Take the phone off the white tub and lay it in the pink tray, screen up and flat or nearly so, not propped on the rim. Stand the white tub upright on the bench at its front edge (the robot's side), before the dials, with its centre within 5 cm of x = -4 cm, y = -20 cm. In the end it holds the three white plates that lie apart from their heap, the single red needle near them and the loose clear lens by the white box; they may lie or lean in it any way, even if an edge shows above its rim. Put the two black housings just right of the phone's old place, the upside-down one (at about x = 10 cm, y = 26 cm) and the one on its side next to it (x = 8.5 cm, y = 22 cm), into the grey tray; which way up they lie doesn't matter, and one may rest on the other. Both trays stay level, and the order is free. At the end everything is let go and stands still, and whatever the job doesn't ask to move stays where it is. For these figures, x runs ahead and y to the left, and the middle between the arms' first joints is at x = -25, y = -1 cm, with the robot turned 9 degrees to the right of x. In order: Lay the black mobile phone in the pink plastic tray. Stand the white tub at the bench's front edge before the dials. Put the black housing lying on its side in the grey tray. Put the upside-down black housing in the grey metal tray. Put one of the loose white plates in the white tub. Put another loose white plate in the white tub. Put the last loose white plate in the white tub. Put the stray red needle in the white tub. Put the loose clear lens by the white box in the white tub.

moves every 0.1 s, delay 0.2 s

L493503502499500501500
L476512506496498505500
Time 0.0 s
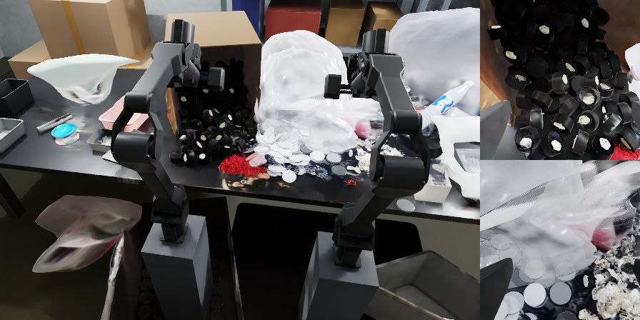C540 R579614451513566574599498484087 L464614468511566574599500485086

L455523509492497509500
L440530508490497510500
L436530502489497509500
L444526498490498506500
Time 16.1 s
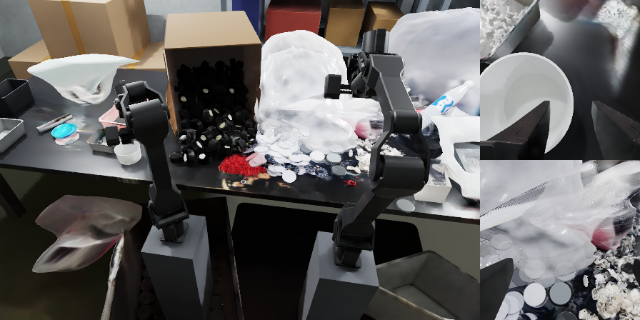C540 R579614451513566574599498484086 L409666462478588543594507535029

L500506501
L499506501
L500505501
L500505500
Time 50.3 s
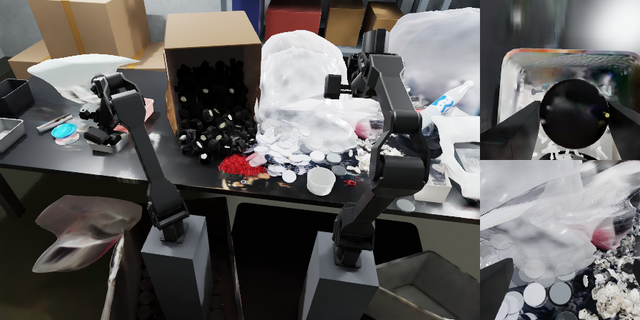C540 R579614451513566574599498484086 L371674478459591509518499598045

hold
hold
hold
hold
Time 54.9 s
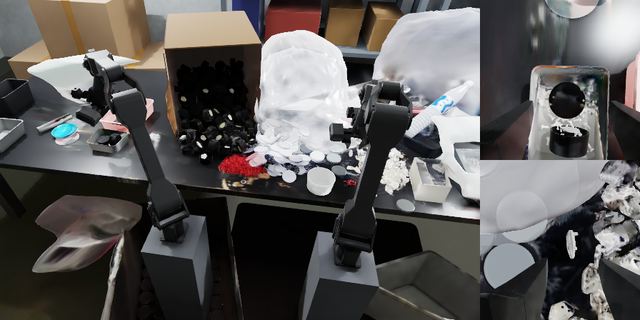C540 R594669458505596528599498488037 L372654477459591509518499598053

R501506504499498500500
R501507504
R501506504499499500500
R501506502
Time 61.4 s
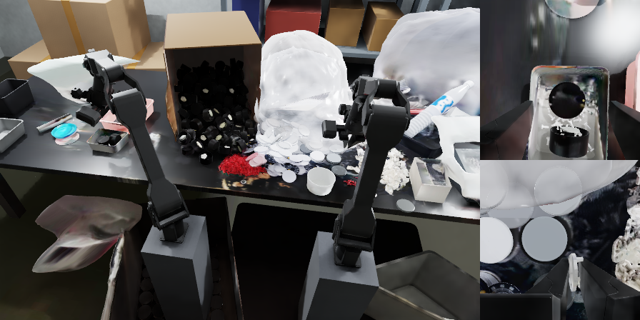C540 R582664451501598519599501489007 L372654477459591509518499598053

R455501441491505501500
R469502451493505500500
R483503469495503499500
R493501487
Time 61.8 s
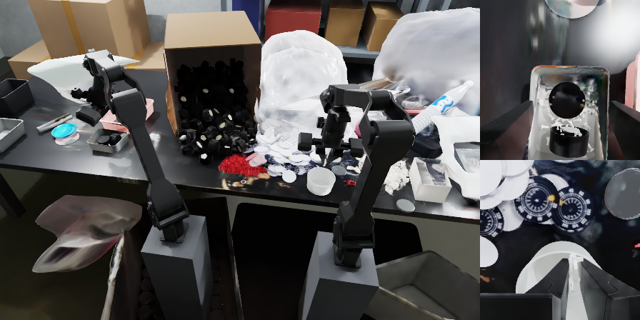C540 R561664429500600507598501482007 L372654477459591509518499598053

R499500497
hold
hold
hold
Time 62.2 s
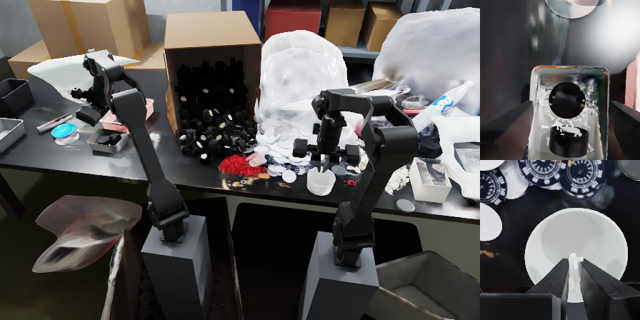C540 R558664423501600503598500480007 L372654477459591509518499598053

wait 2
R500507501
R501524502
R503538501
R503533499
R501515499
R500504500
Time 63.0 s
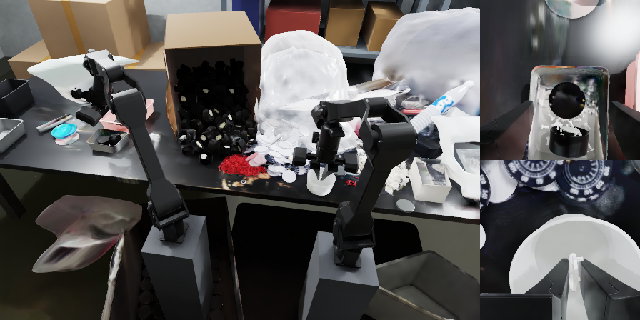C540 R559672423501600504598500480007 L372654477459591509518499598053

hold
hold
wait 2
R500494500500500500528
R500488500500500500528
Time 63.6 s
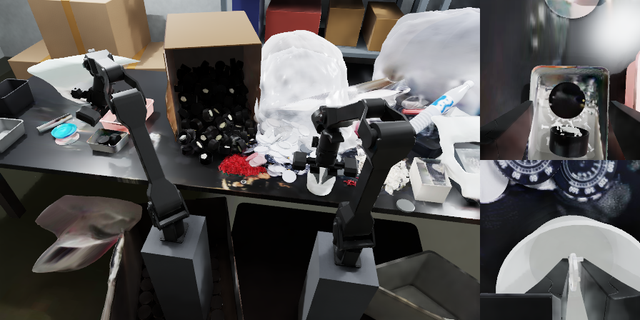C540 R559676423501600504598500480007 L372654477459591509518499598053

R500485500500500500515
R500485499
R500484500
R500484501
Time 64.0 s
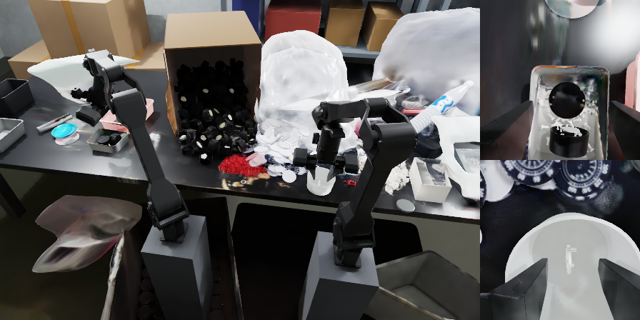C540 R559672423501600503598499480036 L372654477459591509518499598053

R500484501
R500485500
R500491500
R500496500
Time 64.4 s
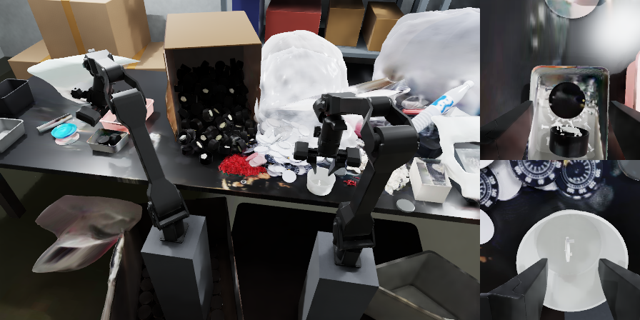C540 R559667423501600503598499480036 L372654477459591509518499598053

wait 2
R501500501500501500500
R502500503500505499500
R504499505500509499500
R507499507500514498500
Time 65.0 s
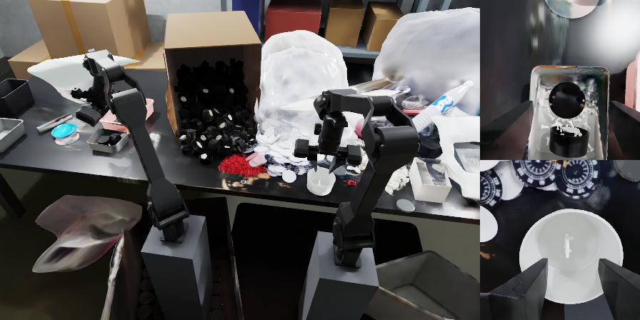C540 R560664423501600503598499479036 L372654477459591509518499598053

R509499510500518498500
R511500511500522497500
R513500513500525496500
R514500514500527495500
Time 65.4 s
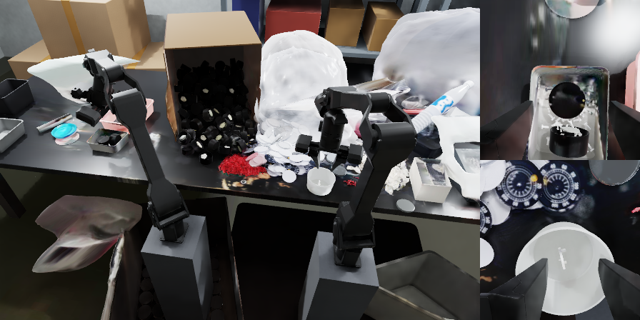C540 R562664426504600503593497463036 L372654477459591509518499598053

R515500515501529495500
R516500515502531495500
R517500515502531495500
R518501515503531494500
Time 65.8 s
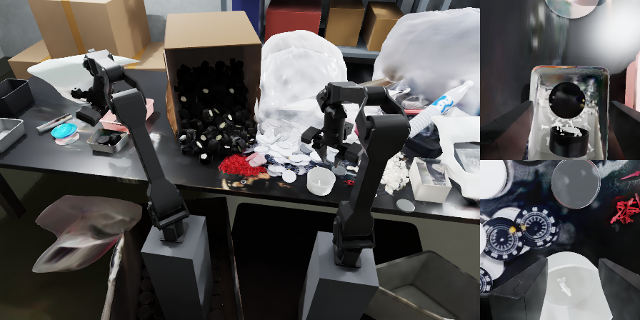C540 R568664432513599500569491429036 L372654477459591509518499598053

R518501516504531494500
R519502515504531494500
R518502513504529494500
R517502512504528494500
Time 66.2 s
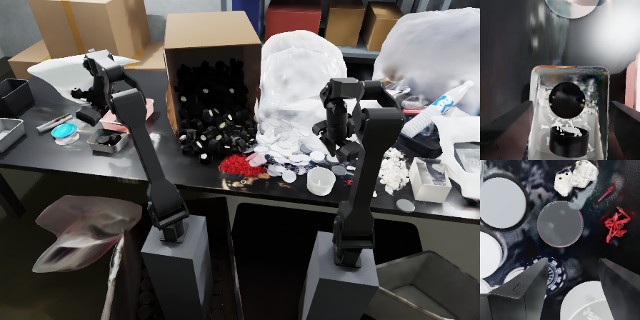C540 R575664438521598498533491406036 L372654477459591509518499598053

R516502511504525495500
R515503510504522495500
R513502508504519496500
R510502506503516496500
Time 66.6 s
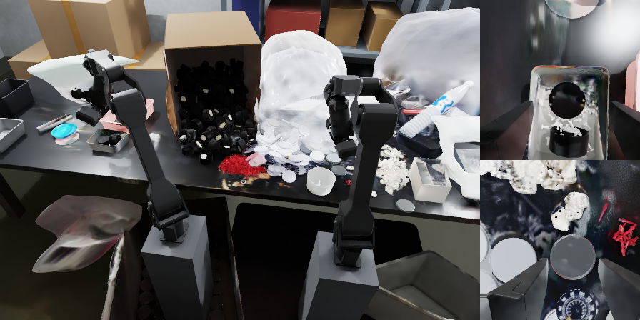C540 R581665442527596495499495400036 L372654477459591509518499598053

R507502504502512497500
R504501502501507498500
R502501501
hold
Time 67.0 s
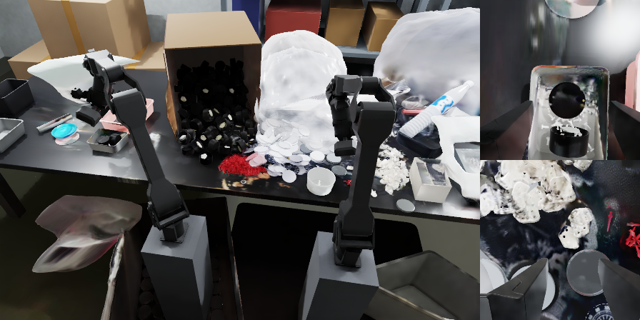C540 R585666445531595492477500403036 L372654477459591509518499598053

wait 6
R503508500500500502500
R509527500502502507500
R515541499503503511500
R513536498503502509500
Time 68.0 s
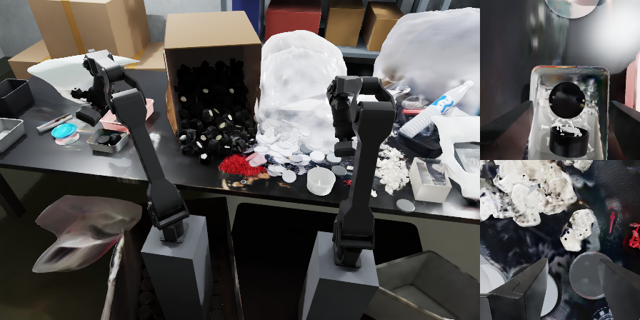C540 R586669445530595492474500403036 L372654477459591509518499598053

R505517499502500504500
R501503501
hold
hold
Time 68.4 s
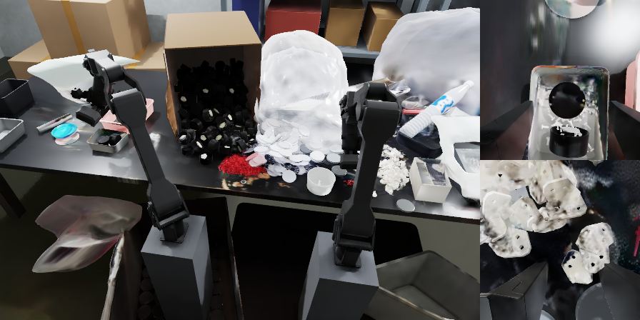C540 R590679445520598495472501404036 L372654477459591509518499598053

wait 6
R499500500499500500495
R499500500499500501495
R500500500500500500490
R501500500501500500490
R500500499500501500490
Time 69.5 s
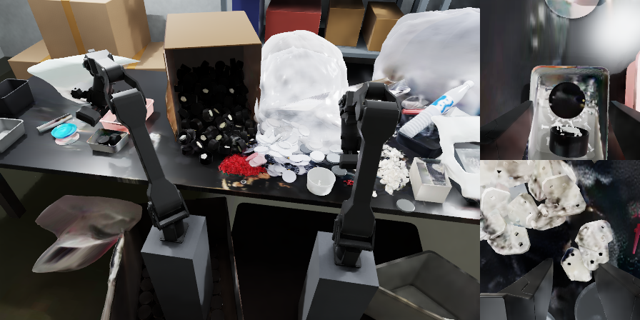C540 R590679445520598494472500404028 L372654477459591509518499598053

R500500501500500500490
R500500500500500500495
R501500499500500500491
R500501499500500500494
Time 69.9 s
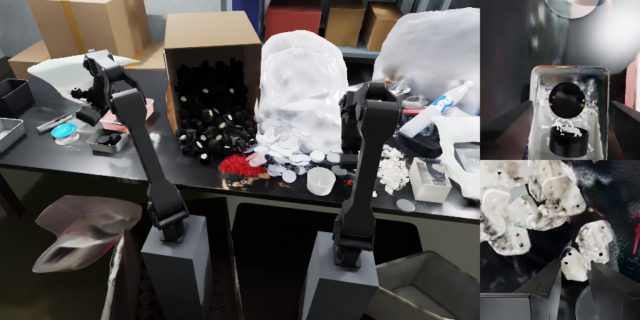C540 R590679445520598495471501404015 L372654477459591509518499598053

R500501500500500500495
hold
hold
hold
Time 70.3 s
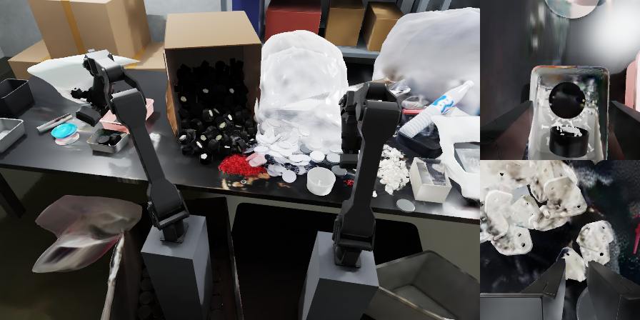C540 R590679445520598495471501404012 L372654477459591509518499598053

R500501500499500500505
hold
hold
hold
hold
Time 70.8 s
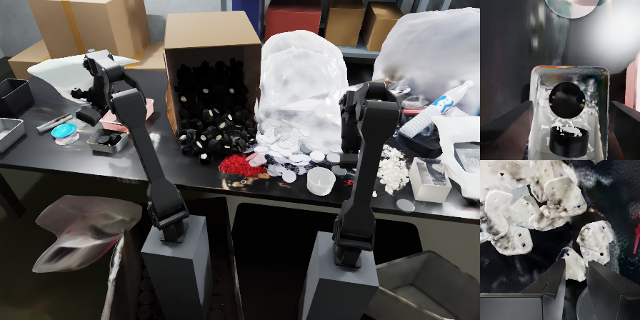C540 R590679445520598495472501404012 L372654477459591509518499598053

hold
R498493500
R494473502
R491456503
R493459501
R496480500
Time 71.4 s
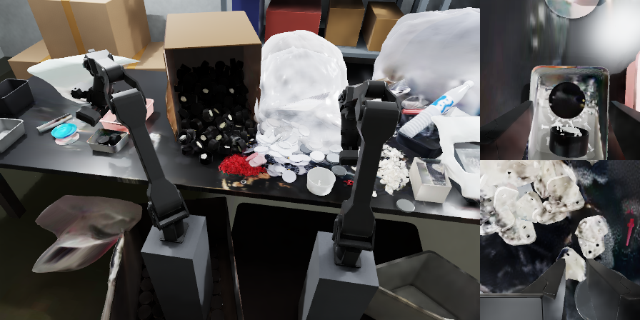C540 R589673445520598494472499404012 L372654477459591509518499598053

R499495500
hold
hold
hold
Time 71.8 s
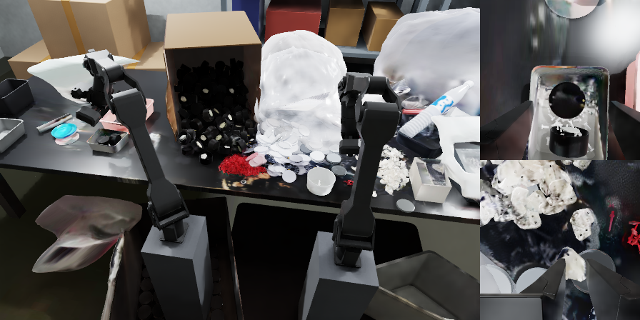C540 R587665445520598494472499404012 L372654477459591509518499598053

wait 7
R498499499500498501500
R491498496500492502500
R481497490499483503500
R472496485498475504500
R467496479497469505500
R464497475498465505500
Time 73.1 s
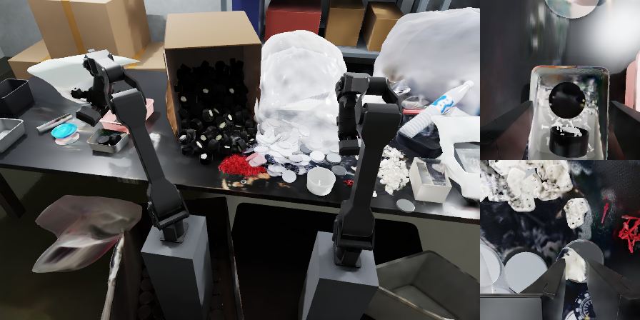C540 R582664443518598496486499401012 L372654477459591509518499598053

R464498471498462505500
R466500470498462505500
R469501470499463505500
R474502471499466504500
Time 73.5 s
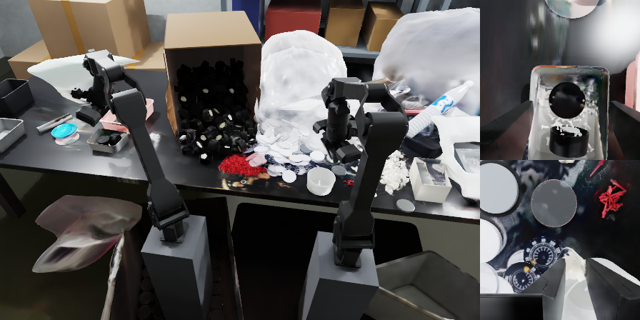C540 R568663433511599500534497406012 L372654477459591509518499598053

R479503474499471504500
R484503480499477503500
R491502488500486502500
R496501495500495501500
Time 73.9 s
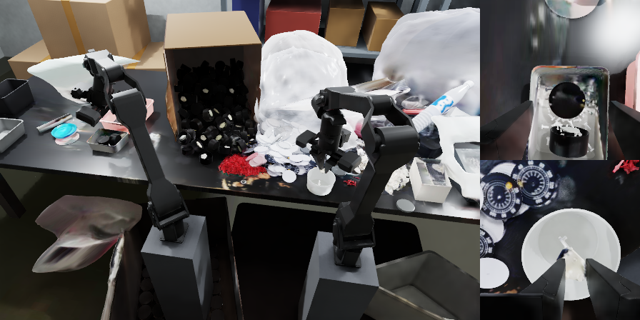C540 R560663423505600502569498428012 L372654477459591509518499598053

hold
hold
hold
hold
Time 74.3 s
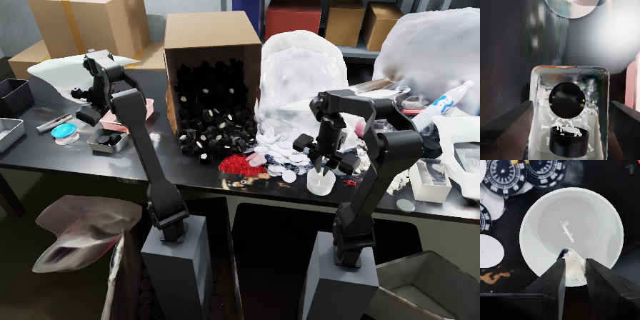C540 R557663420502600503577500436012 L372654477459591509518499598053

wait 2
R500510501
R500528501
R499534500
R500520499
R500505500
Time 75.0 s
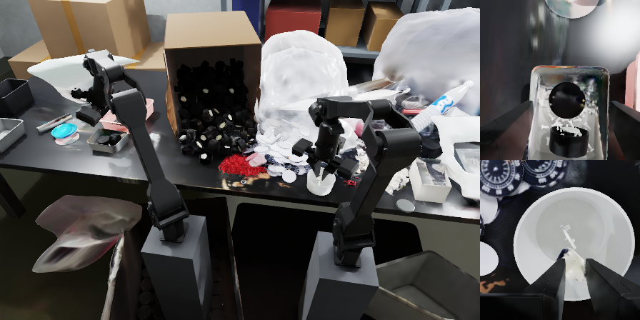C540 R557668420502600503577500436012 L372654477459591509518499598053

hold
hold
hold
hold
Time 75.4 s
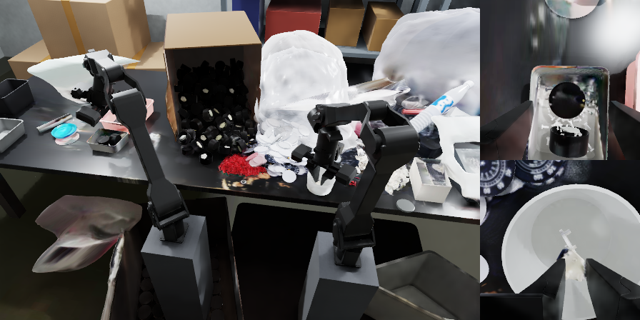C540 R557673420502600502577500436012 L372654477459591509518499598053

hold
R500495499500500500524
R500489500501500500524
R500485500500500500515
R500485500
R500485500
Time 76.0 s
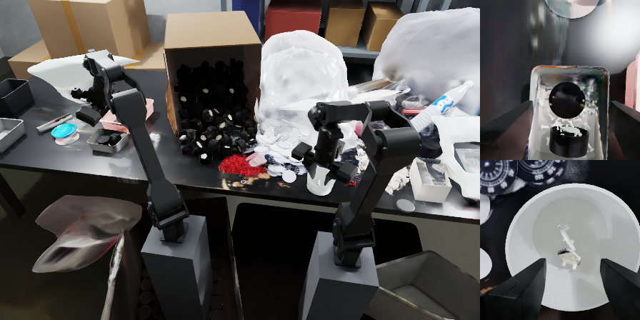C540 R557671419502600503577500436039 L372654477459591509518499598053

R500485500
R500491500
R500497500
hold
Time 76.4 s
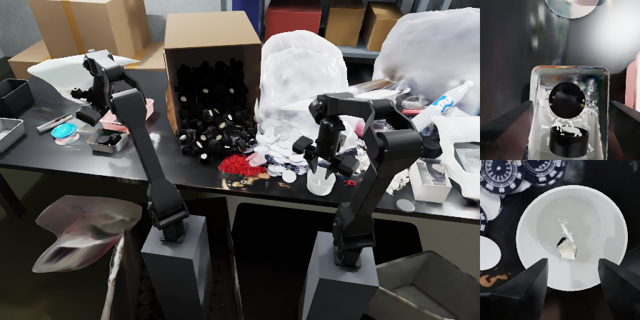C540 R557665420502600502577500436036 L372654477459591509518499598053

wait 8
R501500501
R504500501501498500500
R508500501501496500500
R513500501501494500500
R517501502501493500500
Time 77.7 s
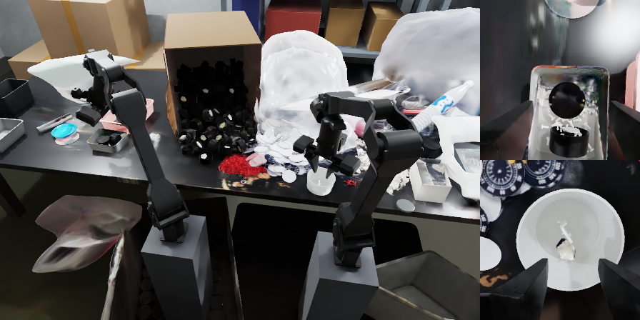C540 R558664420502600503577500436036 L372654477459591509518499598053

R520502502501492501500
R522501501502491501500
R525501500502490500500
R527501498503489500500
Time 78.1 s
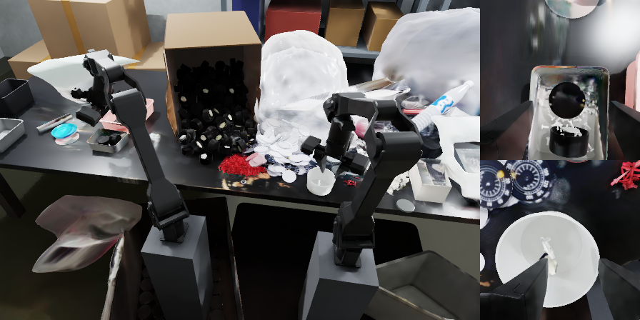C540 R565665420501600504584502445036 L372654477459591509518499598053

R529501497503489499500
R529501496503488499500
R529501495503488499500
R530502493503488498500
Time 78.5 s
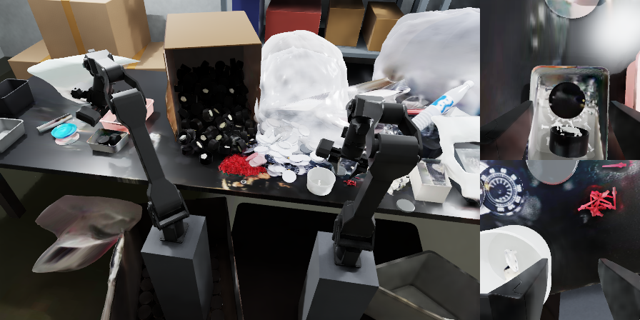C540 R576665420500600508591503458036 L372654477459591509518499598053

R529501492503488497500
R527501491503489497500
R525501491503489497500
R523501490503490497500
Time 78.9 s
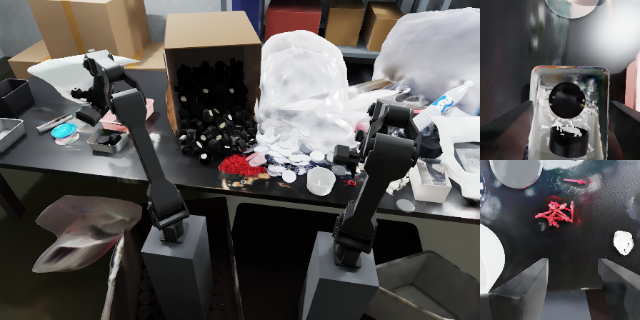C540 R586666417500599511596503472036 L372654477459591509518499598053

R520501490502491497500
R517500491502493497500
R513501492501494498500
R510500495501496499500
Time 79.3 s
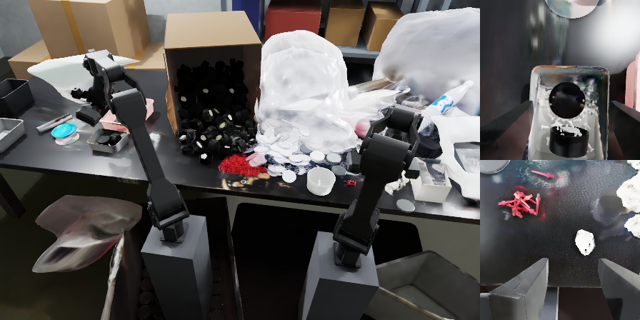C540 R596666413502599515599500487036 L372654477459591509518499598053

R506500497501497499500
hold
hold
hold
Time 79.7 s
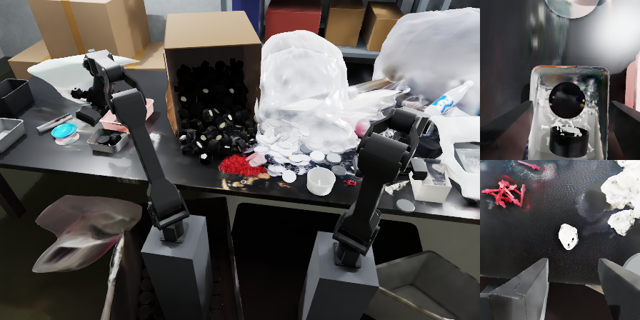C540 R600667411503599517600499492036 L372654477459591509518499598053

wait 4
R501513505498498500500
R500538512496493500500
R499546512495491500500
R499527506496495500500
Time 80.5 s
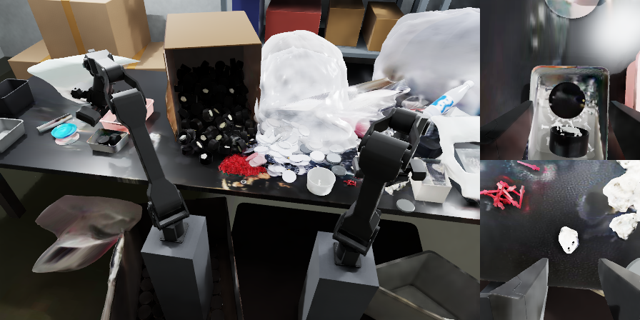C540 R600668412502599517600499493036 L372654477459591509518499598053

R500507502
hold
hold
hold
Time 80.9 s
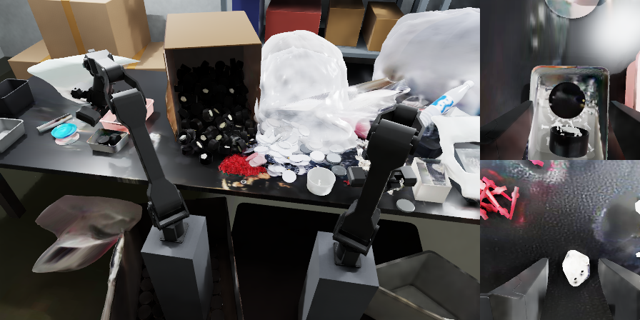C540 R599679415501599512600499501036 L372654477459591509518499598053

hold
R500500499500500500495
R500500499500500500495
R500500500500500500490
R500500500500500500490
R500499501501500500490
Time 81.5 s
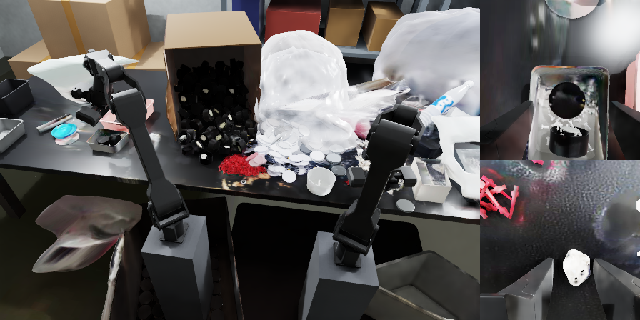C540 R599680415501599512600499501028 L372654477459591509518499598053

R500499501501500500491
R500500500500500500495
R500501499500500500492
R500500500500500500495
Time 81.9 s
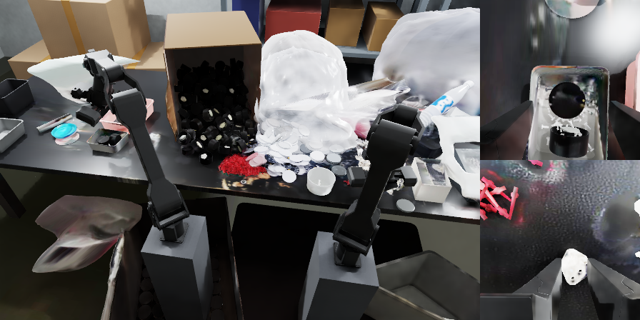C540 R599679415501599512600499501016 L372654477459591509518499598053

R500500500500500500495
R501499500500500500505
R500500500
hold
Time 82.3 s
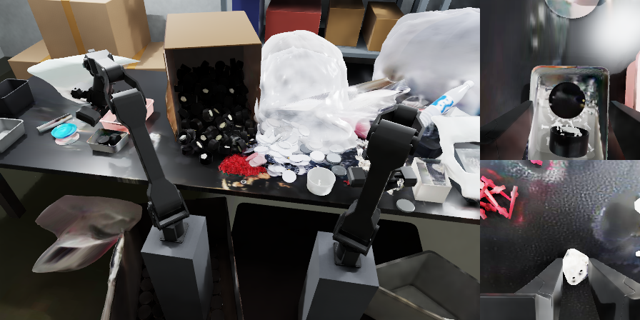C540 R599679415501599512600499500015 L372654477459591509518499598053

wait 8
R501491501
R501472501
R500456500
R498460498
R499481498
R500496499
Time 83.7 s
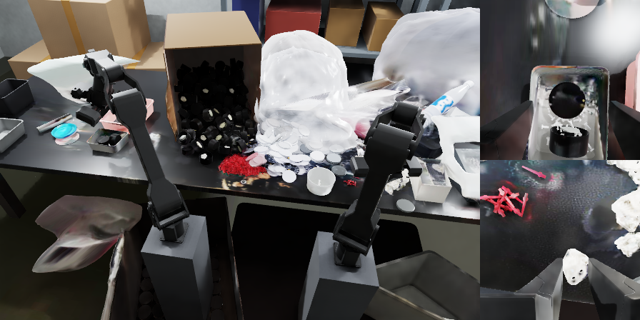C540 R599668415501599512600499500015 L372654477459591509518499598053

hold
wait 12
R496500502500497500500
R488500507499492500500
R477499513499484499500
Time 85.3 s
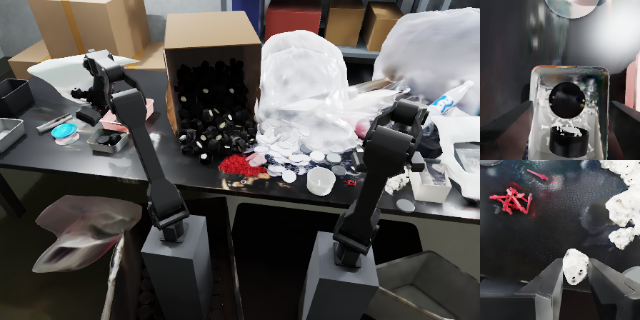C540 R599665415501599512600499501015 L372654477459591509518499598053

R466498517498477499500
R457497518497471499500
R450497517497468499500
R446498513497466498500
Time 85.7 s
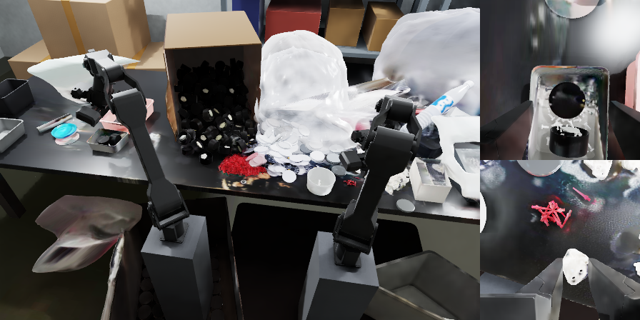C540 R589665420499599510597499525015 L372654477459591509518499598053

R446498509498467498500
R449498503498469498500
R457498500498473498500
R467498498498479499500
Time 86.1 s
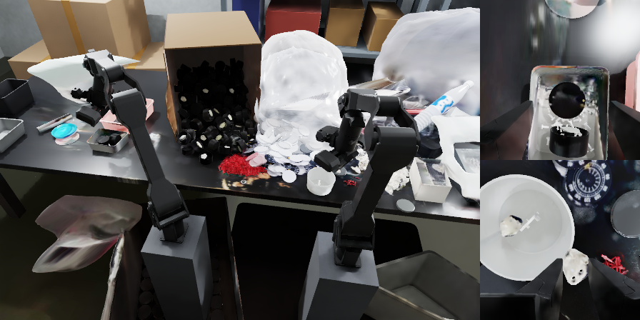C540 R570664424498600506579498561015 L372654477459591509518499598053

R481499498499488499500
R492500499500495500500
hold
hold
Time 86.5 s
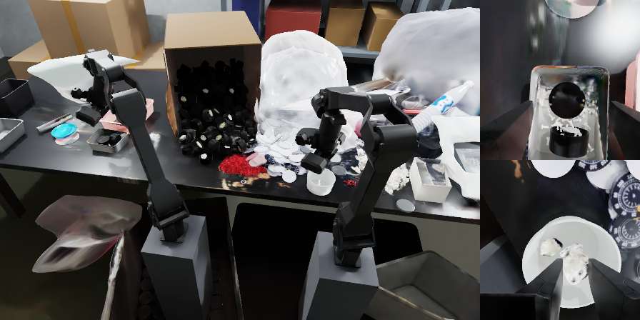C540 R557663424497600503557499582015 L372654477459591509518499598053

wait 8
R500510501
R500529502
R501535501
R500521500
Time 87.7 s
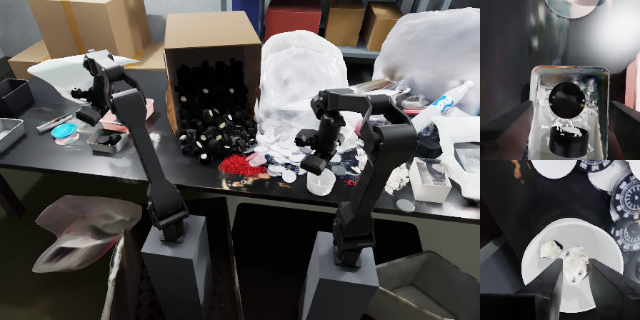C540 R556666424498600503557499582015 L372654477459591509518499598053

R500505501
hold
hold
hold
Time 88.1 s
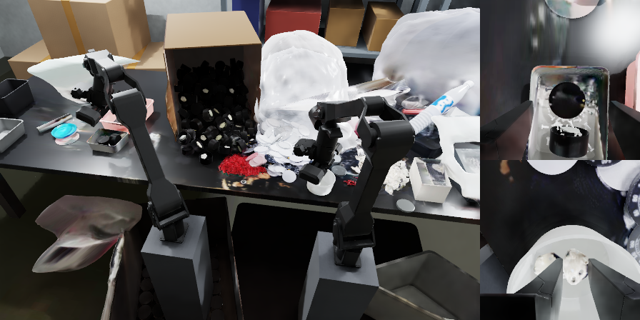C540 R556673424498600503557499582015 L372654477459591509518499598053

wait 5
R500494499500500500521
R500488499500500499521
R500491500500500500512
R500491501
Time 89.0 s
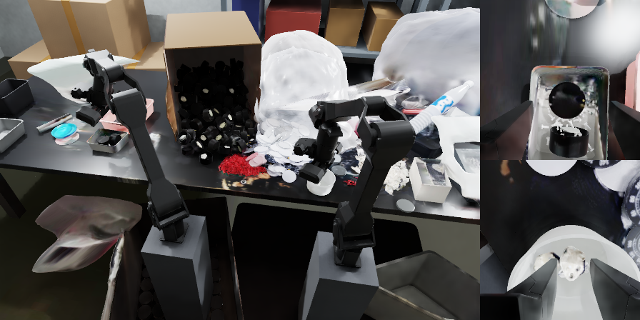C540 R556673424498600503557499582023 L372654477459591509518499598053

R500488500
R500490500
R500490500
R500488500
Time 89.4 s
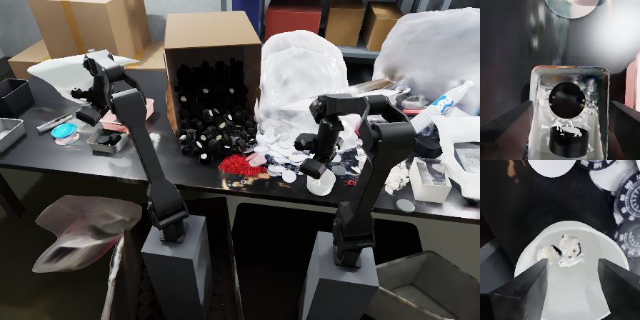C540 R556668424498600503557499582035 L372654477459591509518499598053

R500491500
R500496500
hold
hold
